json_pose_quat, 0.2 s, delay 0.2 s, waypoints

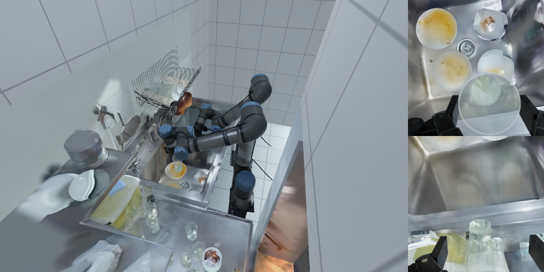R 387 -116 542, 27 66 -70, -93 38 0, 88. L 459 49 568, -8 -24 -97, -95 32 0, 67. Camera 145 985 1604, 10 -75 -66, -99 -13 0
{"right": {"position": [0.387, -0.116, 0.542], "rotation": [0.323, -0.515, 0.765, 0.215], "gripper": 0.088}, "left": {"position": [0.459, 0.049, 0.568], "rotation": [0.103, 0.580, -0.805, 0.074], "gripper": 0.067}}

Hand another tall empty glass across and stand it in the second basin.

{"right": {"rotation": [0.323, -0.515, 0.764, 0.215]}, "left": {"position": [0.402, -0.074, 0.579], "rotation": [0.106, 0.558, -0.819, 0.075], "gripper": 0.027}}
